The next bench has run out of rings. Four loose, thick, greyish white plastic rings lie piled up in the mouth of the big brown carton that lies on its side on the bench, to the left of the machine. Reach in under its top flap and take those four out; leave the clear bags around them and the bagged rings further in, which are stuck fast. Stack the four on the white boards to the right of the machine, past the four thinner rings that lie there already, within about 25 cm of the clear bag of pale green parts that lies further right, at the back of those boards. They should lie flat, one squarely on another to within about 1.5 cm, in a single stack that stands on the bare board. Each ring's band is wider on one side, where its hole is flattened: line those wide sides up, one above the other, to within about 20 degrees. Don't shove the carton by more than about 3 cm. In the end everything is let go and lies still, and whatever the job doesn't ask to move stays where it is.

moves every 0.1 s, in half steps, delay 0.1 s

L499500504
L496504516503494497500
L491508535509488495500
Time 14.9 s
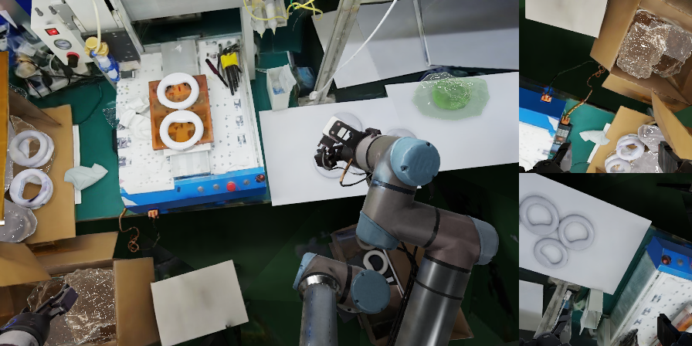C574 R547701329478587544411501454087 L385704240475588541414499449087

L484516558513478490500
L476524579518468486500
L468534599524460482500
L460544618528452477500
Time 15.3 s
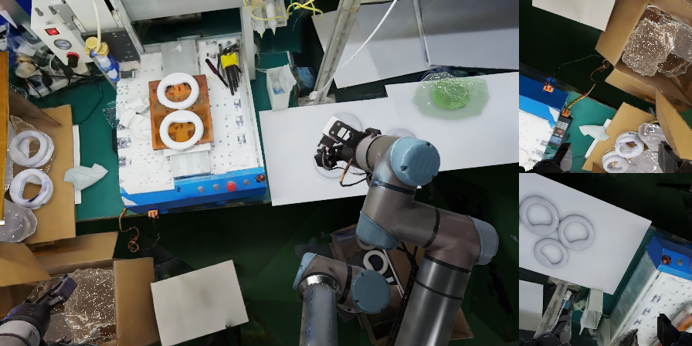C574 R547701329478587544411501454087 L383705246474586543418505443087

L453554632534446473500
L445564642538440468500
L438576648542434463500
L433586648546430460500
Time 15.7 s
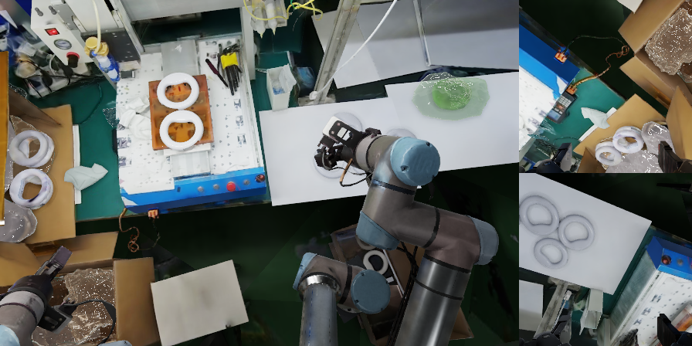C574 R547701329478587544411501454087 L379710259474583548431519430087

L429596644548428454500
L427606637551426451500
L424614627552426449500
L423620614553426448500
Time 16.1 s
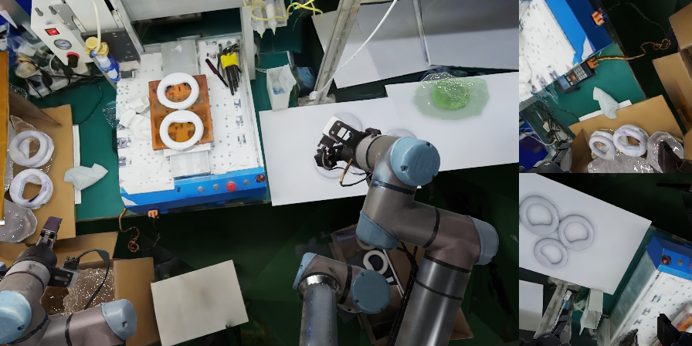C574 R547701329478587544411501454087 L369722279472577557463546419087

L425626599553426446500
L427628583556428445500
L431628567556432445500
L437626551554436444500
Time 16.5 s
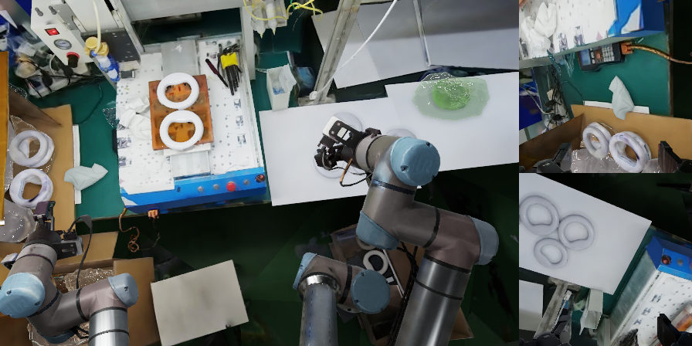C574 R547701329478587544411501454087 L361735291470571564496566425087

L443622536553440446500
L448616523551444447500
L455608510548450450500
L461598502544454453500
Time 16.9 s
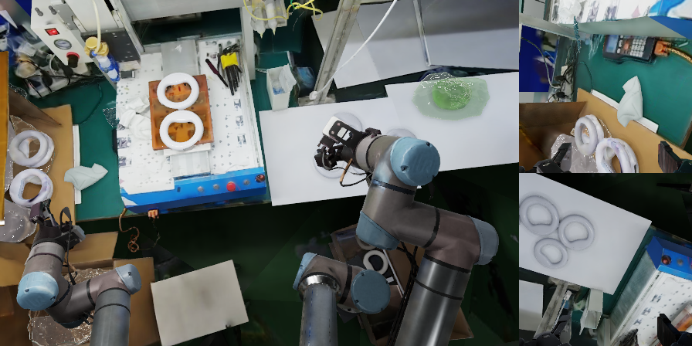C574 R547701329478587544411501454087 L353752297467562571534578448087

L468586494541460456500
L474576490537466461500
L479564488530472467500
L484550487525478473500
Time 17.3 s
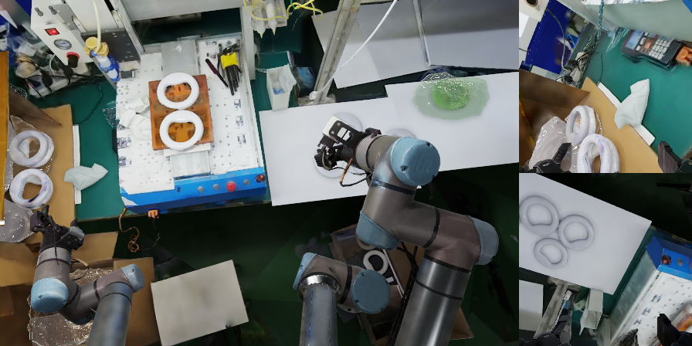C574 R547701329478587544411501454087 L349762297465555576556577470087

L489536489518484481500
L492522493511490487500
L495514496507494494500
L497508497
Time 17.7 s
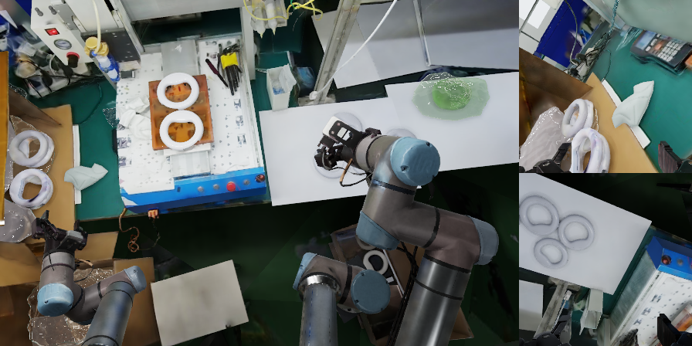C574 R547701329478587544411501454087 L348767296464552577564574481087

L498504499
hold
hold
hold
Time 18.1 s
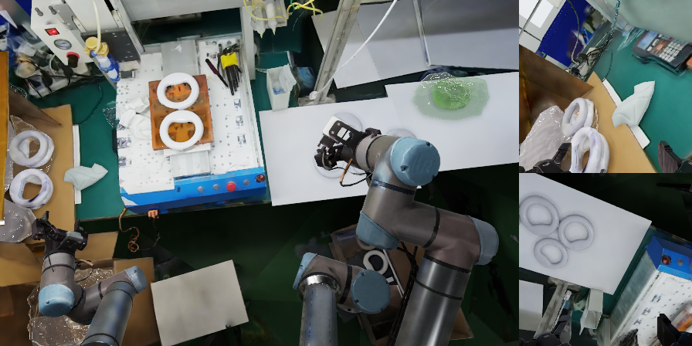C574 R547701329478587544411501454087 L347768296463551578565574482087

L497504503500498496500
L489508511502494490500
L478514524504486478500
L463520539507478466500
L449528553509468454500
L436536565514460443500
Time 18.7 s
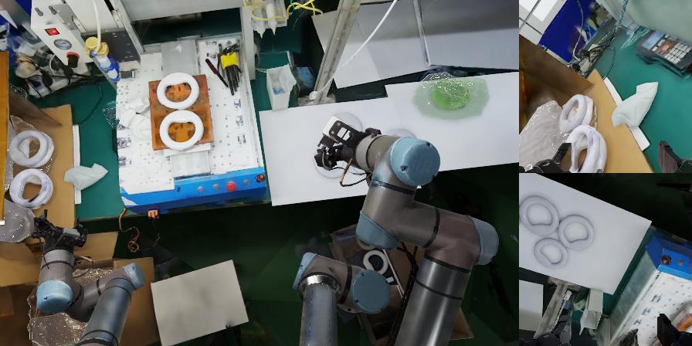C574 R547701329478587544411501454087 L345769298464553577572569486087

L426542574515452435500
L420546578517446429500
L416550579518442426500
L414550576518442426500
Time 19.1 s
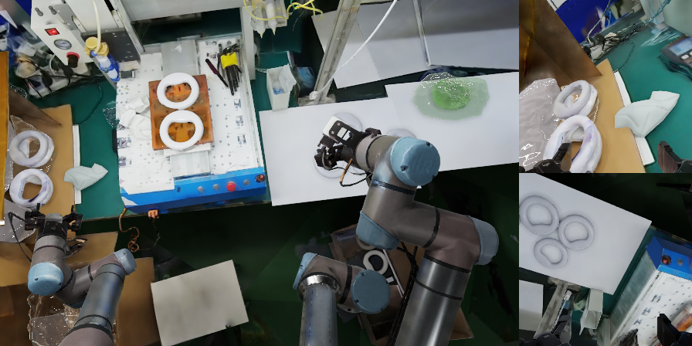C574 R547701329478587544411501454087 L338773305464557574586551502087

L416550572518442427500
L421546566516444433500
L429542556514450441500
L440534543511458451500
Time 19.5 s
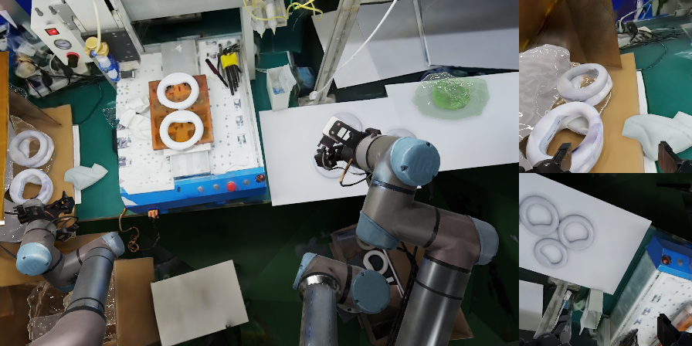C574 R547701329478587544411501454087 L327780315465564569594519530087

L455526532508468464500
L470518521505480476500
L483510511503488486500
L491506505502494494500
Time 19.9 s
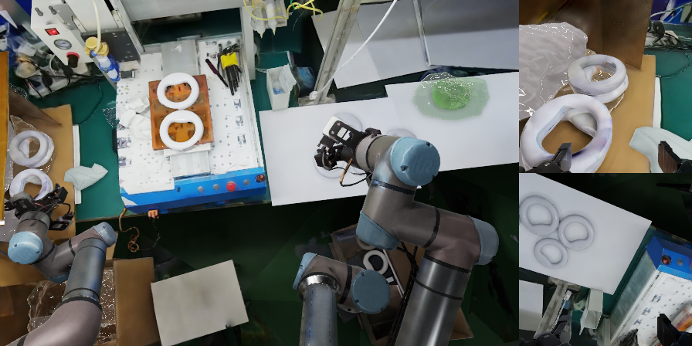C574 R547701329478587544411501454087 L321783320466567566590502544087

L495502502
hold
hold
hold
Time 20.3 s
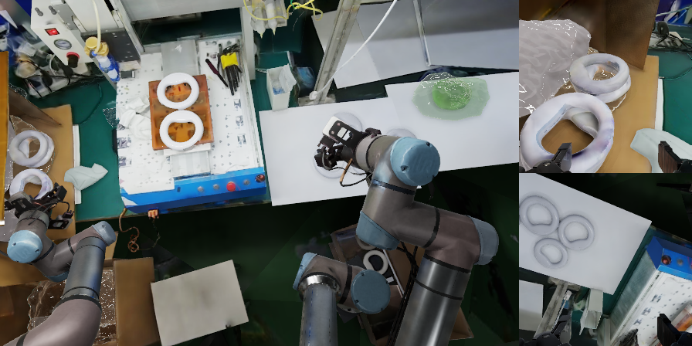C574 R547701329478587544411501454087 L320784320466567566589500545087

hold
R500500500500500500472 L493502508501500498480
R500500500500500500472 L487504516503500499480
R500500500500500500472 L482506523503500499480
L478508528505500498490
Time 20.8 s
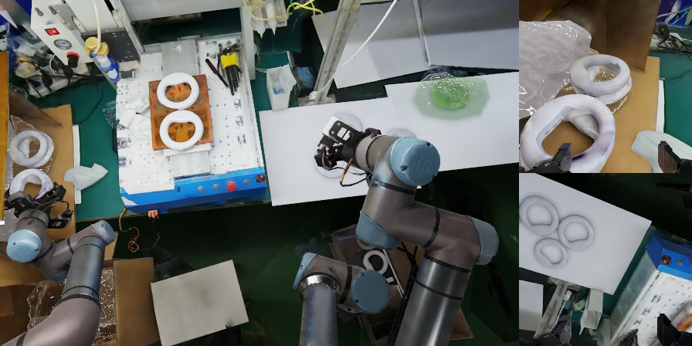C574 R547701329478587544411501454083 L320784321466567566589500545080

R500500500500500500482 L475510531505500498495
L475510531
L475514531
L477516532501502496500
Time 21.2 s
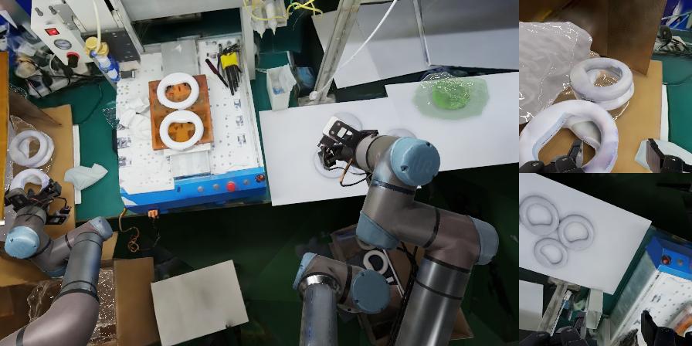C574 R547701329478587544411501454060 L317785324466566568589499545067

L480522529496502494500
L482526525494502493500
L486528520490502494500
L490528515488502493500
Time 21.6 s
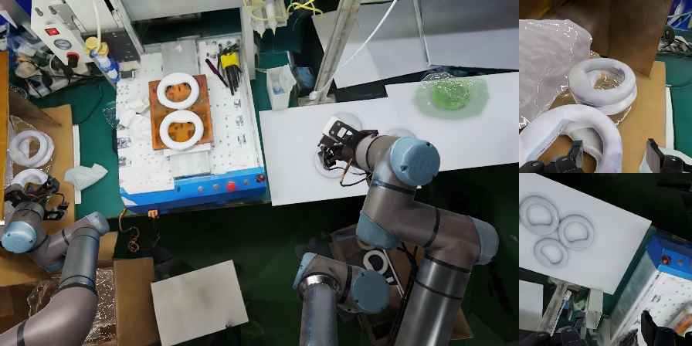C574 R547701329478587544411501454060 L314787328468567567589497545067

L493528512488502493500
L496528511488500493500
L496528511487500495500
L496528511487500495500
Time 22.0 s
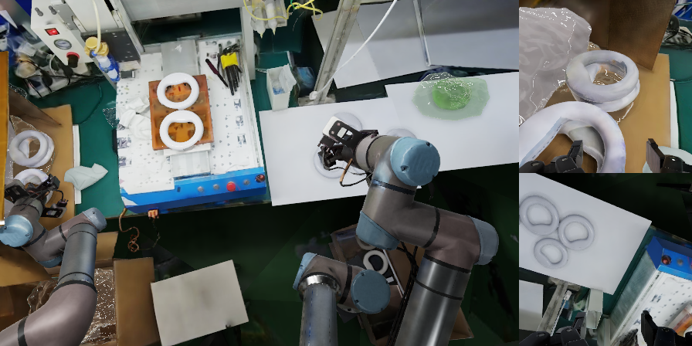C574 R547701329478587544411501454060 L313790330470571564589497545067

L496524509487500495460
L498522510489502496460
L500516506493502497460
L502510505
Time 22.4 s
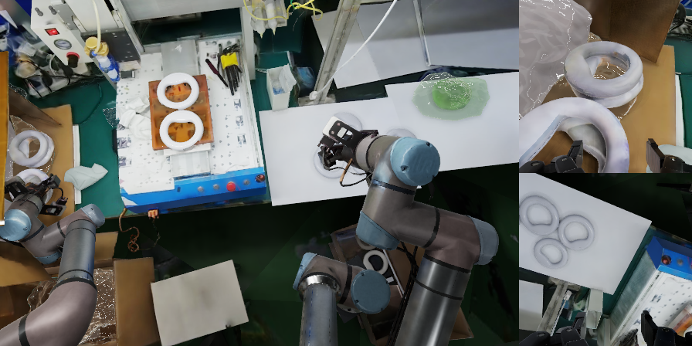C574 R547701329478587544411501454060 L312793331472574561589497545060

L503506503496500499460
L504504501498500499463
L504502501498500499472
L504502501498500499472
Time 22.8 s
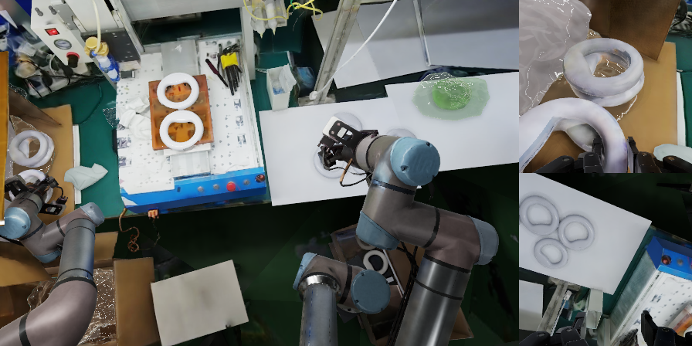C574 R547701329478587544411501454060 L312794331472575560589498545028

L506496502502500501472
L506492502504500501490
L507486503507500503490
L510480502511500504490
L510482502509500504490
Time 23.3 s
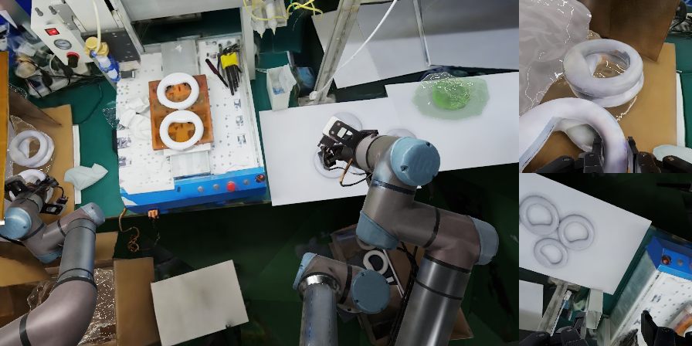C574 R547701329478587544411501454060 L312794331471574560589498545028

L510478502509500504490
L509478504509502504490
L509480504509502504490
L509480504509502504490
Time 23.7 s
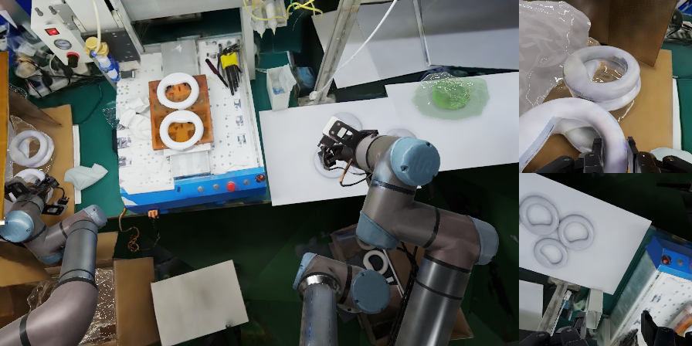C574 R547701329478587544411501454060 L313792332470572563589497545028

L507480503507500503490
L508482501507500503490
L508482501506500502490
L508484501505500504490
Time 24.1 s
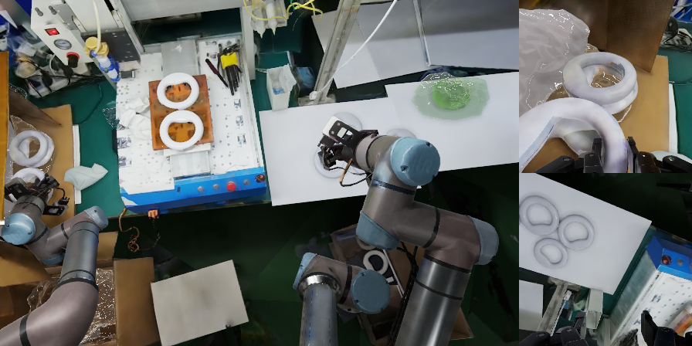C574 R547701329478587544411501454060 L313790332470569565589497545028

L507484503505500504490
L506486502505500504490
L506486502
L506486502506500502490
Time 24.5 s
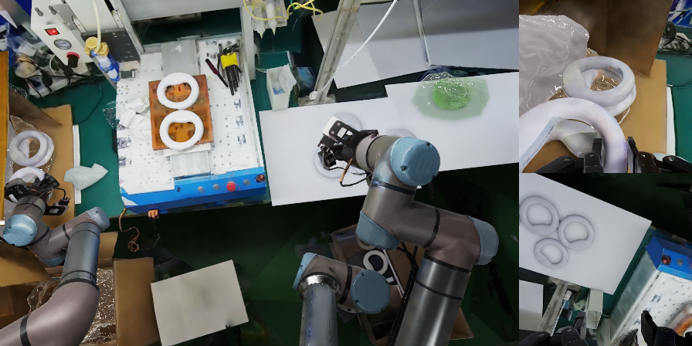C574 R547701329478587544411501454060 L314789332468568567589497545028

L506486502
L506486502
L506488502506500502490
L506488502
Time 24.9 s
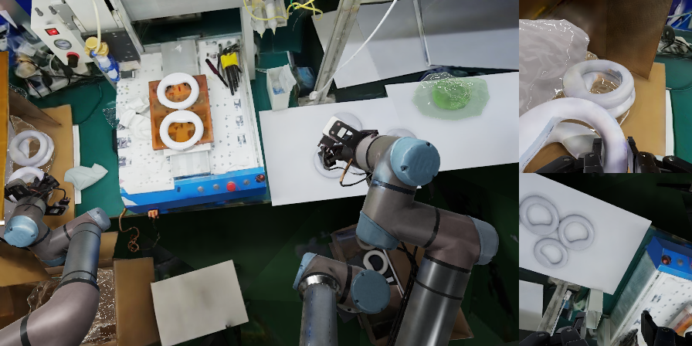C574 R547701329478587544411501454060 L314788332468566568589497545028

L506488500
L506488500506502502490
L506488500
L506488502
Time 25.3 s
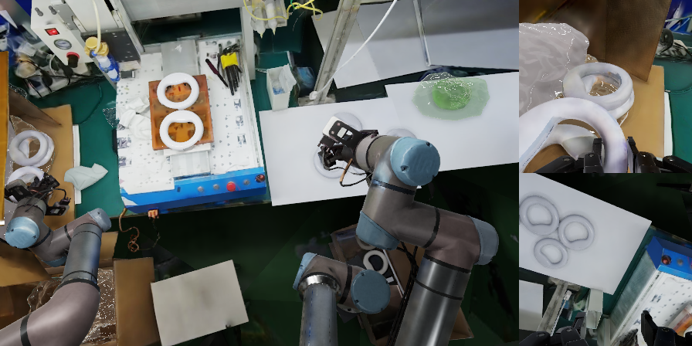C574 R547701329478587544411501454060 L315787332467564569589497545028

L506490502
L504492501
L504494501
L502494501
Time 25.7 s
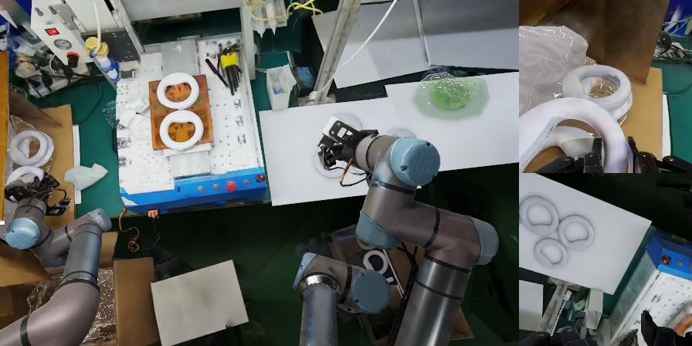C574 R547701329478587544411501454060 L315786332467564570589497545028

L502496501
L502496501
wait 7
R498510482495494496500
R496532438483480483500
R498560374466458467500
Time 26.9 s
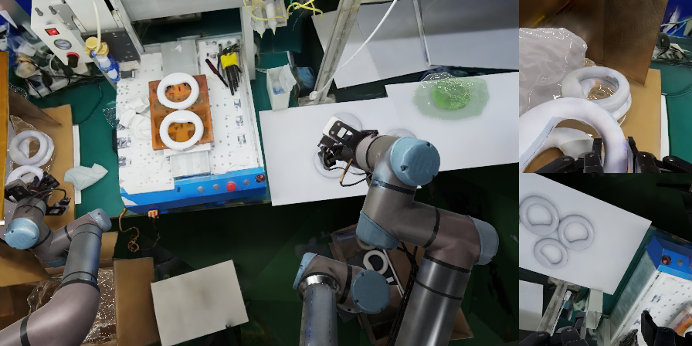C574 R547702328478587543412501453060 L315785332467563570590497544028

R502578309450434452500
R515582263438416444500
R516562305449430454500
R526548308450428457500
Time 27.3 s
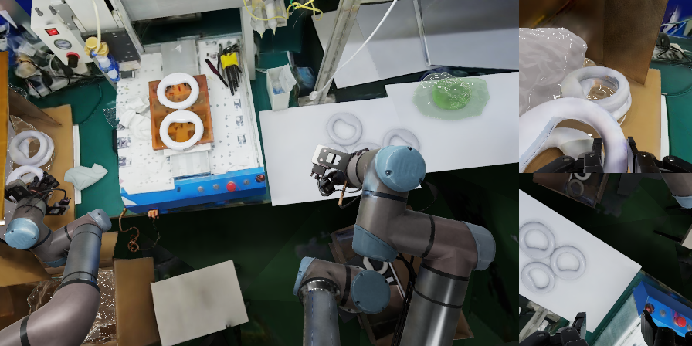C574 R547710309486596523425505434060 L315785332467563570590497544028

R526530347459442467500
R521518392473458476500
R514508430482472485500
R508504462490486492500
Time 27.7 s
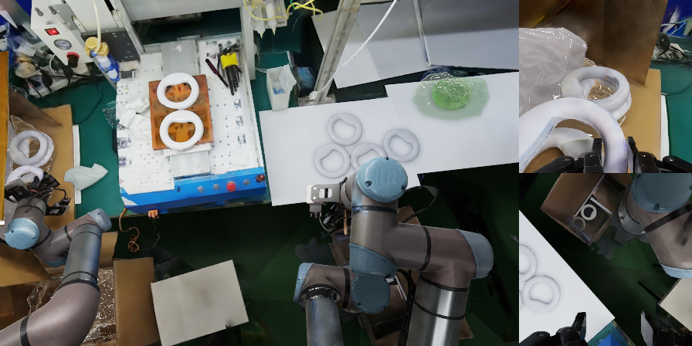C574 R550715291497600504443502418060 L315785332467563570590497544028

R505500483495492496500
R501500492
R501498496
hold
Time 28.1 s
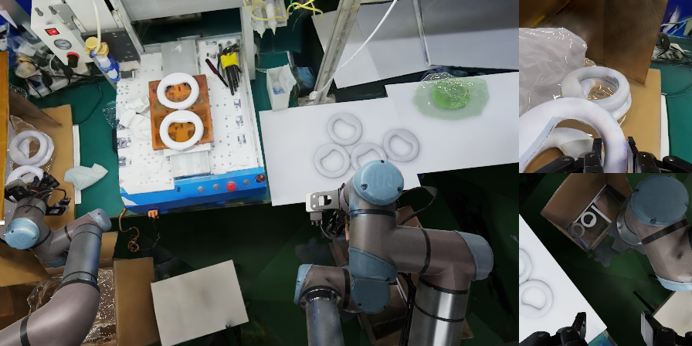C574 R551715287500600500448500414060 L315785332467563570590497544028

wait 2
L506498496
L526488484504506500490
L554474467511512500490
L590454445517522500490
L626436420523532502490
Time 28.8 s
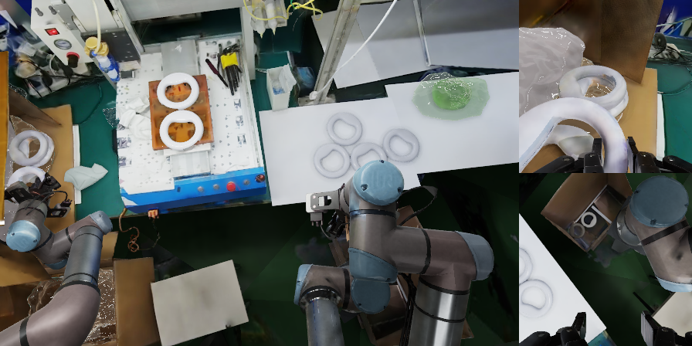C574 R551715287500600500449500414060 L318785331469562572590496543028

L660420393529540503490
L689406363533546504490
L654422386526536504490
L672416368528540505490
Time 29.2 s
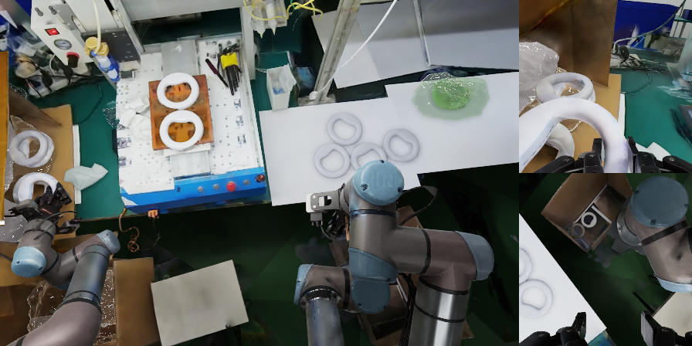C574 R551715287500600500449500414060 L336776319480554582596493528028

L688412350529542507490
L651428377524534505490
L669422358527538508490
L679420345529538509490
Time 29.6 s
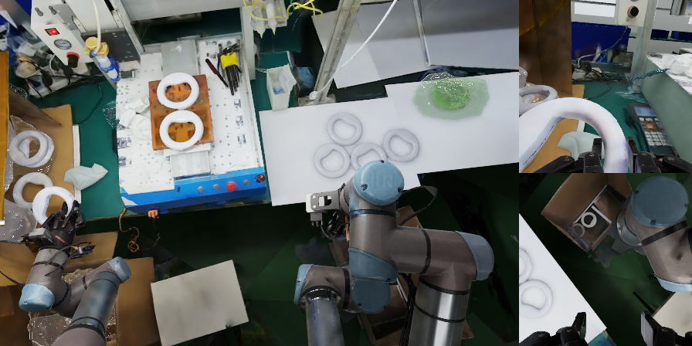C574 R551715287500600500449500414060 L356767304493544590599493511028

L691418330530540512490
L652436364522532509490
L644442368520530508490
L622452385519526507490
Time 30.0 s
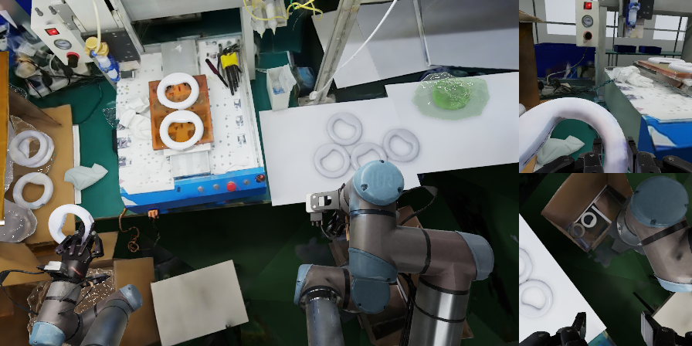C574 R551715287500600500449500414060 L377758286506533594600496495028

L599460406515520506490
L569472435511514504490
L542482458506508502490
L521490478
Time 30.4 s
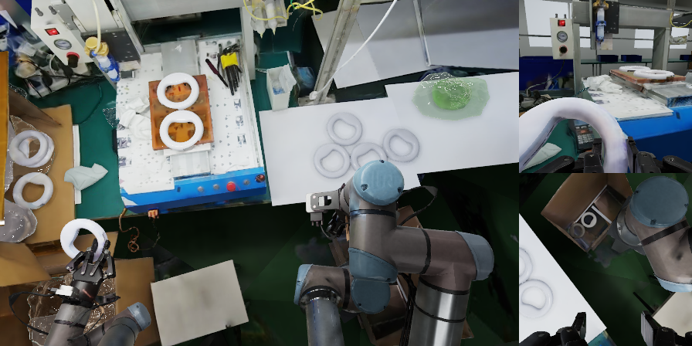C574 R551715287500600500449500414060 L388753275513528595599499486028

L511494489
L504496495
L501498496
hold
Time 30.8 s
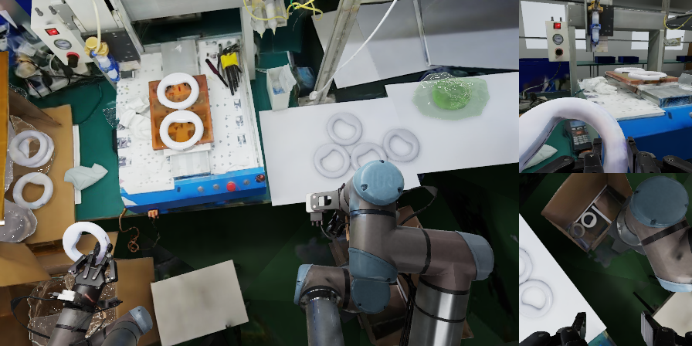C574 R551715287500600500449500414060 L391752272515527595599499485028

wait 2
L503500503
L515500517497506501490
L536498540495512502490
L562498565492520503490
L593496592490528505490
L626494612485536505490
L662490628483544506490
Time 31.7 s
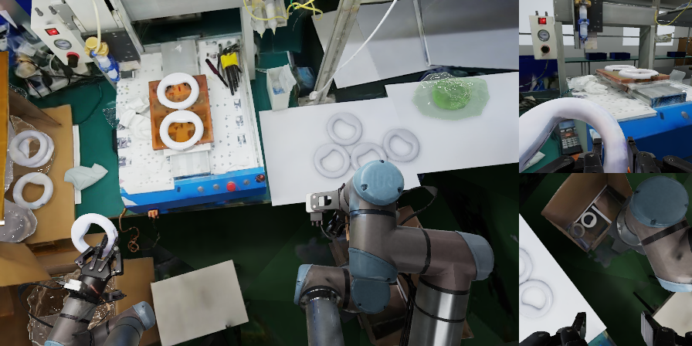C574 R551715287500600500449500414060 L398752279522530593597500477028

L699486634480552507490
L738480634479560511490
L693482599484548509490
L721478589483552511490
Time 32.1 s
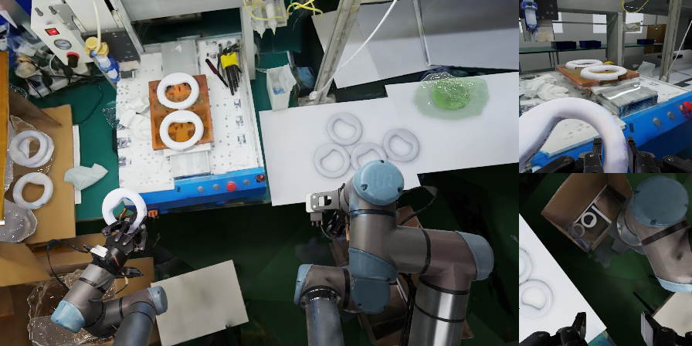C574 R551715287500600500449500414060 L419751295539538584591500458028

L750472574482556514490
L704476554485544511490
L742468541483552515490
L772460519485558518490
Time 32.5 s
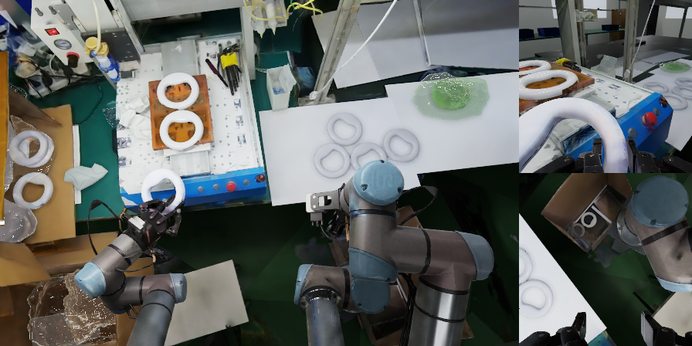C574 R551715287500600500449500414060 L443749304552545572581500442028

L723466508488548515490
L753458485486554518490
L773452456486560520490
L721460458489548517490
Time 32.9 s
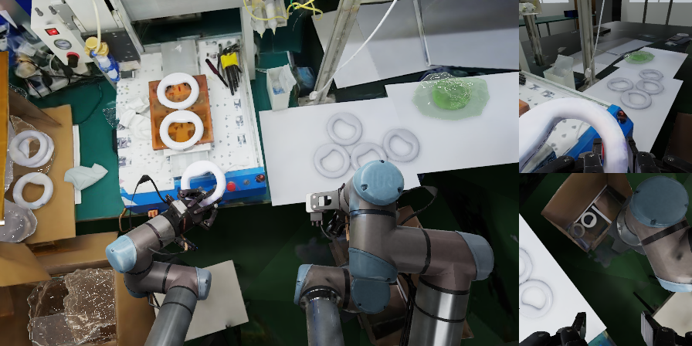C574 R551715287500600500449500414060 L475744306564554555565501424028

L740452431490554520490
L748448404489558522490
L696456416493546517490
L706450392493552519490
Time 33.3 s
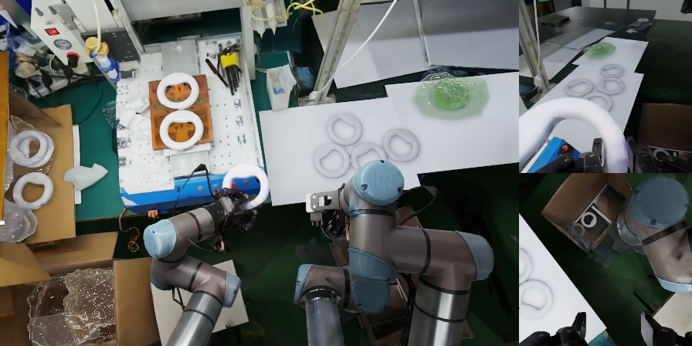C574 R551715287500600500449500414060 L504739299570562537546501411028

L701446370494554521490
L701442349494558521490
L654452376495544517490
L639454370498544516490
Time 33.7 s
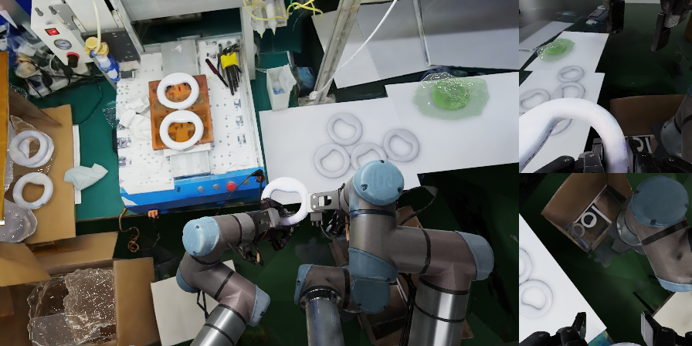C574 R551715287500600500449500414060 L529733285570568519525501403028

L621456373498540516490
L609458375499538514490
L591462388499534513490
L567470410500526511490
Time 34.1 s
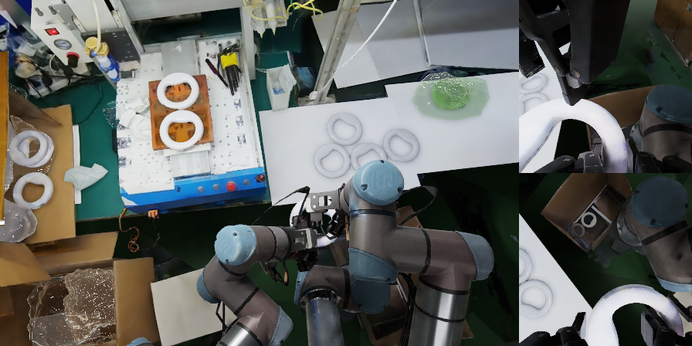C574 R551715287500600500449500414060 L544728269568573506508501400028

L543478440500518506490
L525486465500510504490
L514492482
L506494491
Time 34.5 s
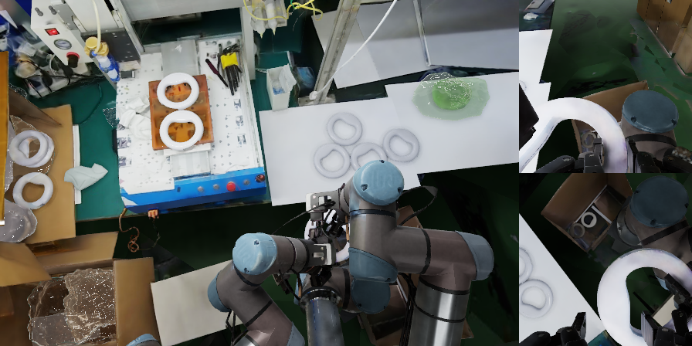C574 R551715287500600500449500414060 L550726261565576500499501400028

L504496495
L503496499
L503496499
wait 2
R501500498500506500500
R506500496500518500500
R513500490500536500500
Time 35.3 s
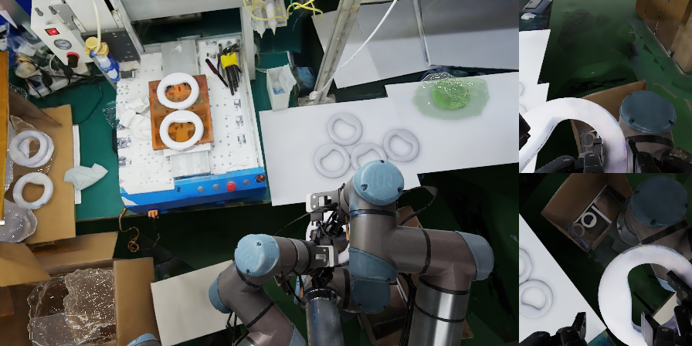C574 R551715287500600500448500414060 L551725260565576500499501400028

R519500484500558500500
R525500480500578500500
R527500474500596500500
R529500470500606500500
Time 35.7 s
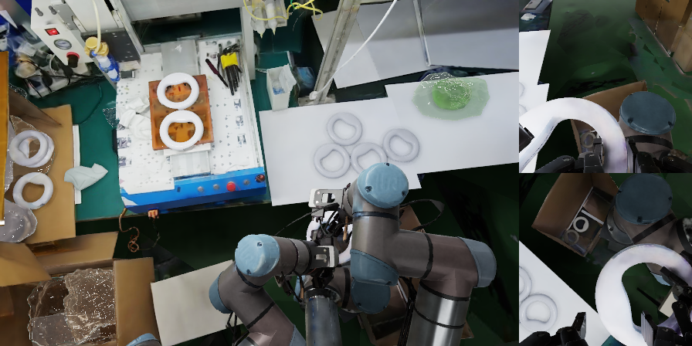C574 R553715285500600500432500427060 L551725260565576500499501400028

R529500469500612500500
R527500470500610500500
R522500470500602500500
R518502475500588500500
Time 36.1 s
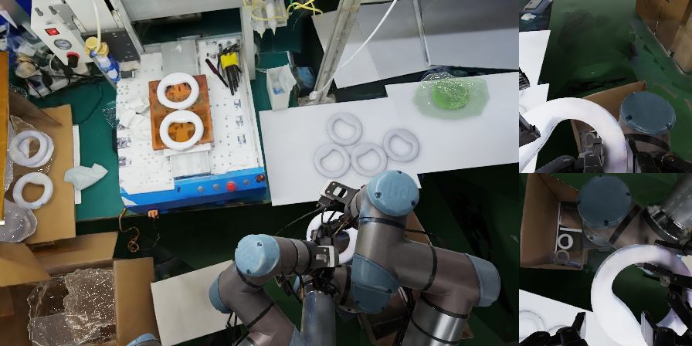C574 R556715282500600500409500459060 L551725260565576500499501400028

R512502481500566500500
R508502486500544500500
R506500491500526500500
R502500494500514500500
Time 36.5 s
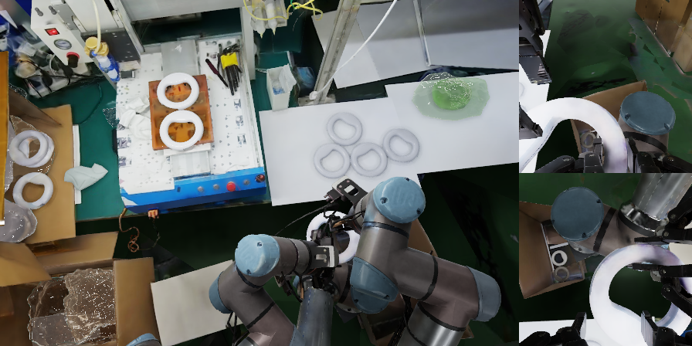C574 R558715279500600500400500494060 L551725260565576500499501400028

R501500498500506500500
hold
hold
hold
